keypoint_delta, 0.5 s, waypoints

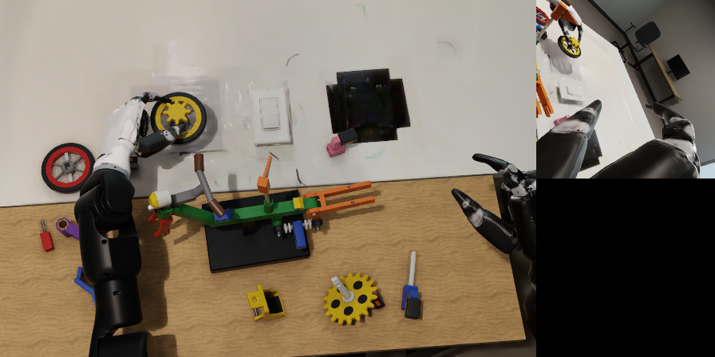R 253 792 302, -75 14 64, 30 -79 53, 48, tips 16 81 171, 14 142 190, 6 91 124, -8 97 116, -31 110 118. L -157 1003 495, 75 50 43, -45 -9 89, 42, tips -13 91 164, -12 153 170, -3 110 116, 11 112 111, 35 114 109. Camera 1118, 0 94 35, 100 0 0

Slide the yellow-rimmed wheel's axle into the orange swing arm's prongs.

R500500500498505497502495503t500500500i500500500 L524354446495500492445513572t500500500
